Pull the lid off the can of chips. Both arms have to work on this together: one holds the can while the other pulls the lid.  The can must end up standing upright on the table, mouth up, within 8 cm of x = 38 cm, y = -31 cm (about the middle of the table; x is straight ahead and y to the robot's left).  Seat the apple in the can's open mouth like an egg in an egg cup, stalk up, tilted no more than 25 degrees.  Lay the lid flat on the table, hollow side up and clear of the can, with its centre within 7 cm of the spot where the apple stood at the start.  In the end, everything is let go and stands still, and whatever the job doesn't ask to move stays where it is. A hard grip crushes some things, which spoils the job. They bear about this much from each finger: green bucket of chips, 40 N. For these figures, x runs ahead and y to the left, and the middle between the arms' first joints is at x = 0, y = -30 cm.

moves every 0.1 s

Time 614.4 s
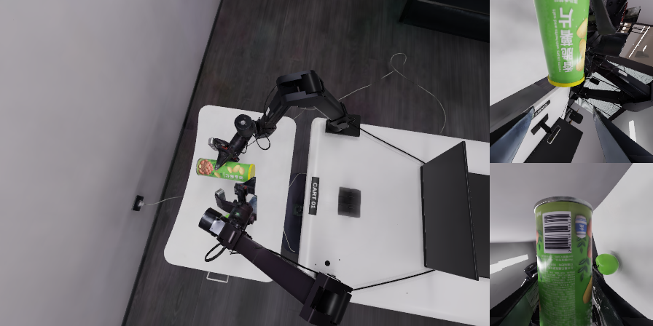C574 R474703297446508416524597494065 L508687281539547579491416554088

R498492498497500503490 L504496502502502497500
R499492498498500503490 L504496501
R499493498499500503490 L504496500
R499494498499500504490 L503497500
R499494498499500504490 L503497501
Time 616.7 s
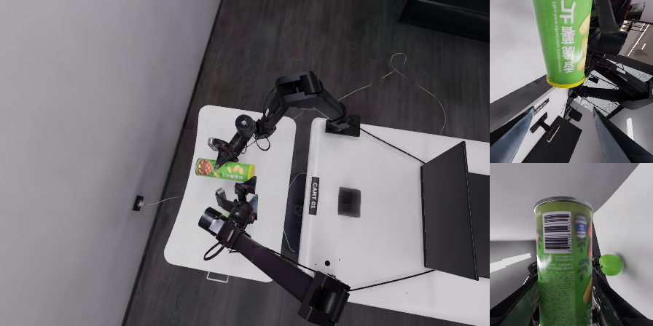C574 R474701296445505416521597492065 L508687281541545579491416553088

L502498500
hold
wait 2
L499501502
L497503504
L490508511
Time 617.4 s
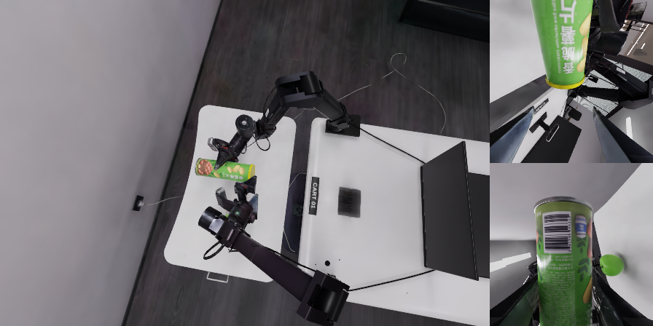C574 R474701296445504416521598492065 L508687282542545579490416553088

L485513517501501500500
L486515521
L490515521
L495512521
L499511520
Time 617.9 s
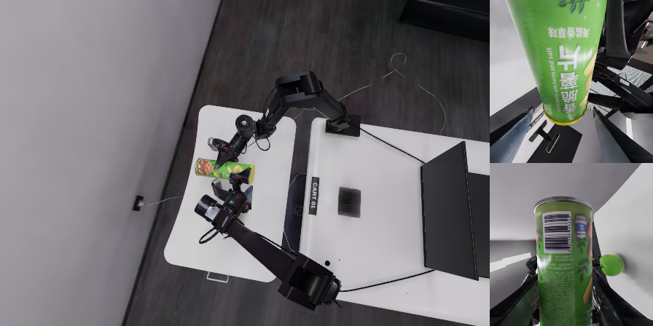C574 R474701296445505416521598492065 L504694291543544579491415552088

L500509516
L500508512
L499506506
L499505503
L499504501499500500471
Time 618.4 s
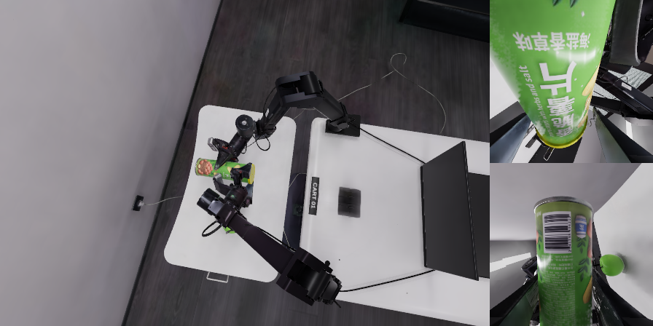C574 R474701296445505416521598492065 L505695295543543579491415552082

L498504501499500500471
L499503500499500501483
L498502501499500501490
L498502501499500501490
L499502500499500501490
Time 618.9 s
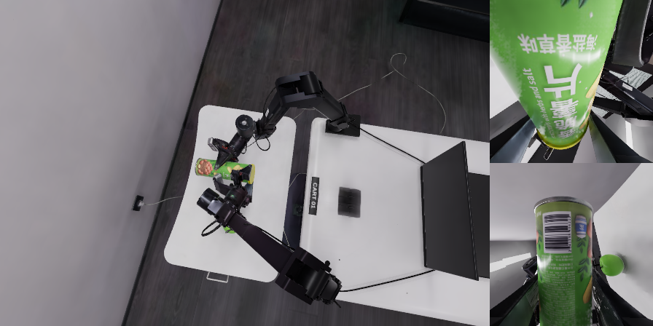C574 R474701296445505416521597492065 L505696295543544579490415552070

R499500500 L501501500
R498500500 L503501500
R495501501 L508499498
R492501503 L514497496
R488502505 L519496496
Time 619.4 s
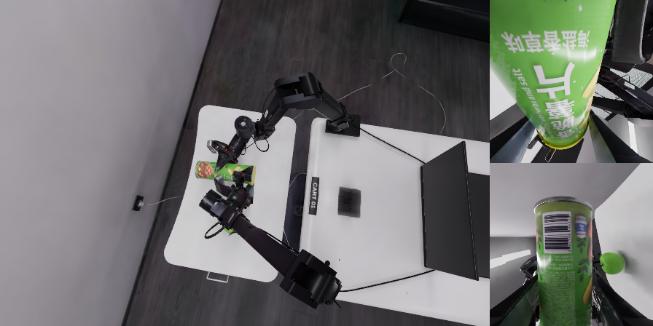C574 R475701294449504414520598492065 L506696294541545579492415552070

R485504508501504499490 L524494496
R480506513501507498490 L528493496500502497490
R475507516501509497490 L533491497501503494490
R470508520501513497490 L534490498501504492490
R467508524501516497490 L537488498502505490490
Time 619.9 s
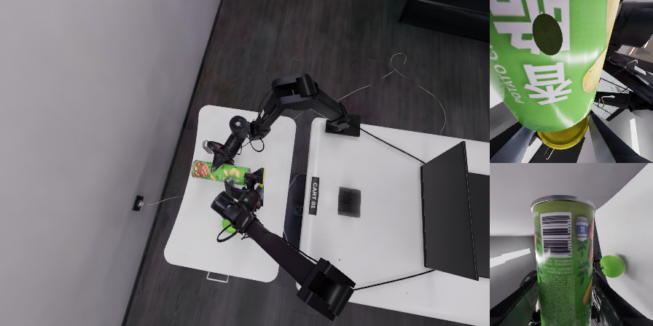C574 R471701294451504413520598493065 L514694292541546579493416553070

R486505512501507498490 L514494499501501497490
R499503499 L501497499
R500502499
hold
L498499500
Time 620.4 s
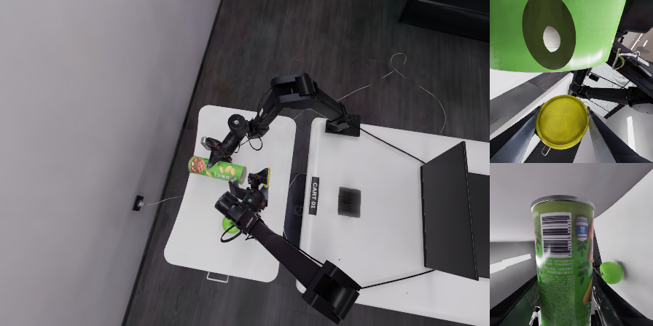C574 R467703297445505417521597492065 L518692291543544578491416553070

hold
hold
hold
hold
R501501500499500499490 L499498499
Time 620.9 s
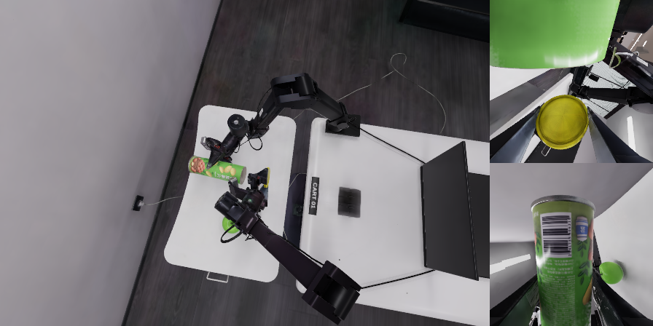C574 R467703297445505417521597492065 L518692291543544579491415553070

R501501500498501497490 L498498498
R503503501494504490490 L495495491
R505506502490507484490 L493492485
R507507503486510478490 L489490476498499504490
R507505504483512475490 L489491469496498508490
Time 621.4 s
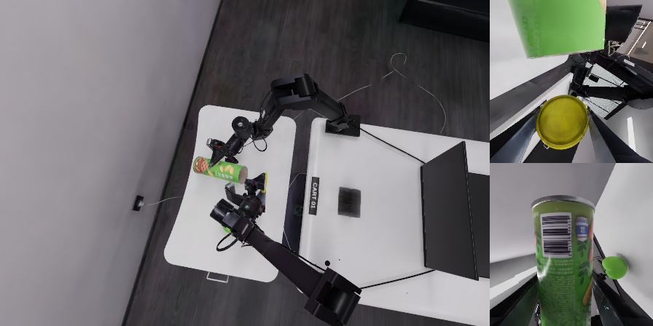C574 R470707298439509421541588478065 L515689285541546579492416553070

R507504504482513473490 L488496463492496514490
R507504504481513473490 L488501459489494519490
R507505504481513472490 L489507455486492523490
R507507505481514472490 L488510454484491526490
R508507505481514471490 L487511454483490528490
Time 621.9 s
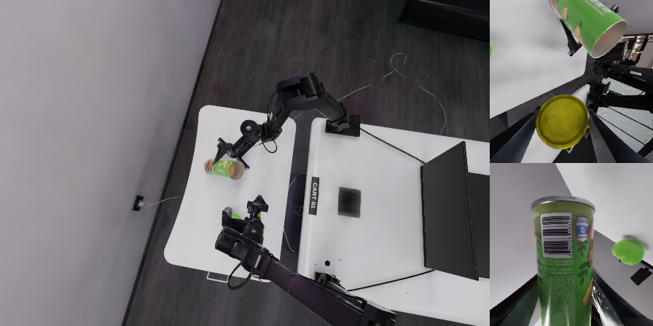C574 R474711300429517432565554447065 L510689265512568573510426567070

R509509505481514470490 L485511454482489530490
R508510504481513471490 L484511454482489530490
R508511504481513471490 L483510453482489530490
R508513504484511476490 L483509453483489530490
R507513503487509480490 L483508452483488530490
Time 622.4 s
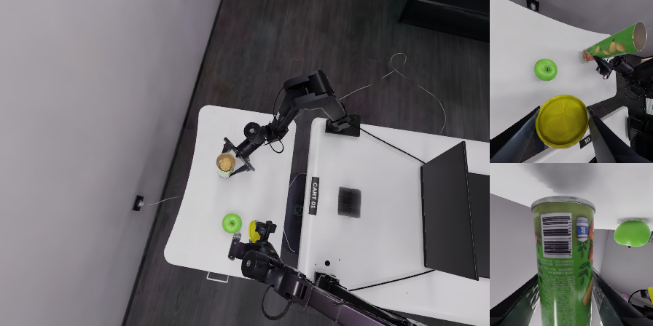C574 R477715302426529439566513426065 L506692246472579554525451584070

R504516502492506487490 L482507453482488530490
R503517500496504493490 L482505453482488530490
R502518500498502497490 L482504455483489529490
R501516499 L483502457484490527490
R500510500 L485500463486491523490
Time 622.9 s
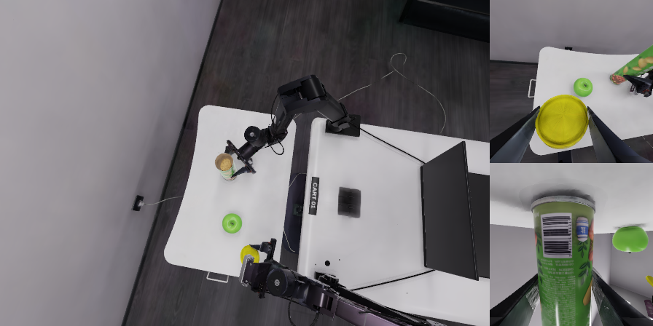C574 R478723303427534441563501422065 L501697224430566527524486596070

R499505500 L487498469488492520490
R500504500 L490497478492494515490
R501504500 L492497484494495511490
R502504500 L493496490496497507490
R502504501 L495497492496497504490
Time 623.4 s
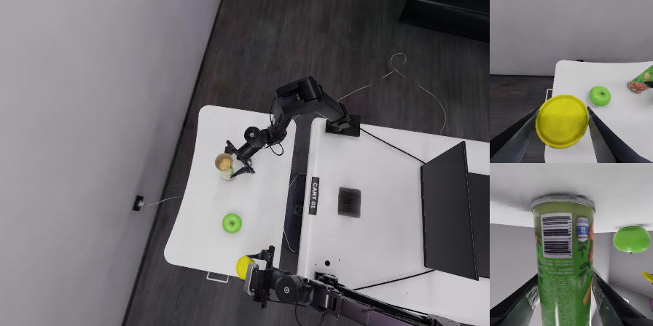C574 R478724303426533441563501422065 L498697217419555518520498598070

R502502501500501498523 L496497495497498503490
R502500500500501498523 L497498495498498502490
R502499500500501498517 L497498496
R502500500 L497498497
R503502501 L497498497
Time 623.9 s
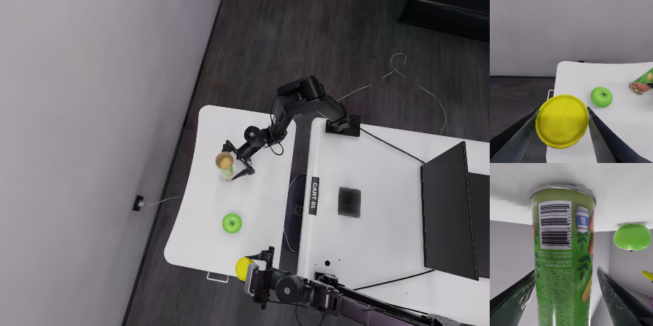C574 R477722302426532441563502422087 L498697217418555517519499598070

R503504501 L497498497
R503504501 L497498498
R503504501 L497498498
R503504501 L497498497
R503504501 L497497497
R502504501 L497498497
R502504501 L497498497
R502503500 L497498497
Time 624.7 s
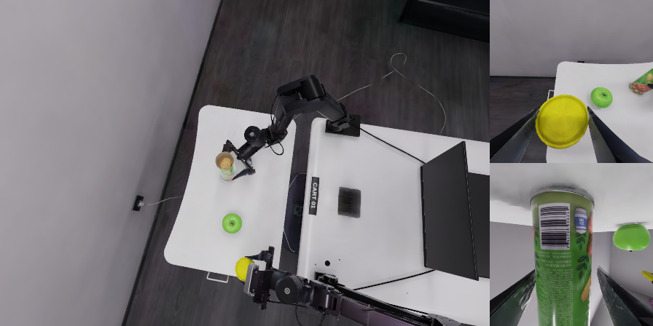C574 R478723303427533441563501422087 L498697217418554517519499598070

R502503500 L497498497
R502503500 L497497497
R502502500 L498498498
R501502500 L498498498
R501502500 L498498497
R501502500 L497499496
R501502500 L497499497
R501502500 L498498497
R501502500 L497497497
L498499497
L498498497
L497498497
L498499498
L498498498
L497498497
L497499496
R503499502 L497498497
R505498504 L497498497
R514493512 L497498497
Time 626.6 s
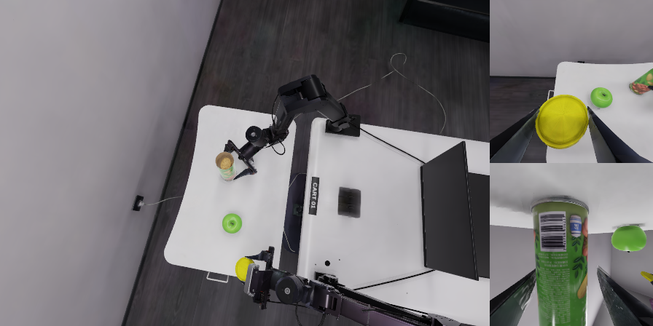C574 R480723304427535441562500422087 L498697217418554517519499598070

R521489520 L498497498
R529484524500499502500 L498497498
R533481527501498503500 L497498497
R532482516509495507500 L497499496
R530484504517492510500 L497498496
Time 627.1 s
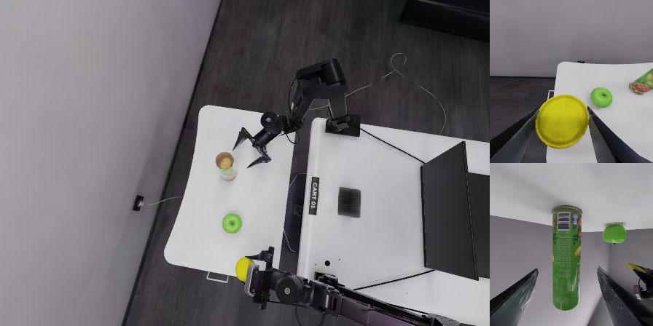C574 R493717314426535442563503422087 L498697217418554517519499598070

R526490486529488515500 L497498497
R522495476538487518500 L498498498
R520498468545485521500 L498497498
R518498468548485522500 L497498497
R516499468550485523500 L497499496
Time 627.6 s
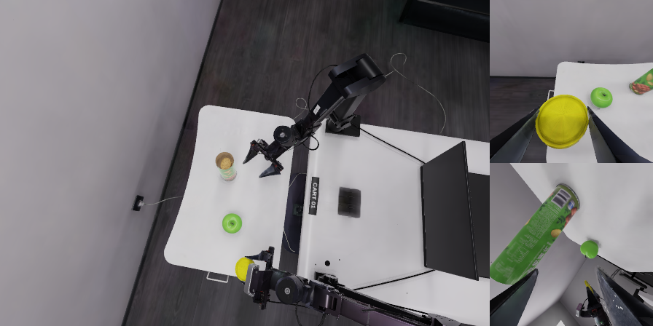C574 R505712299427547449567563462087 L498697217418554517519499598070

R515498469550485523500 L497498496
R509501469549483523500 L497498497
R504503470548480522500 L498498498
R496509470548477520500 L498497497
R491513471548475518500 L497498497
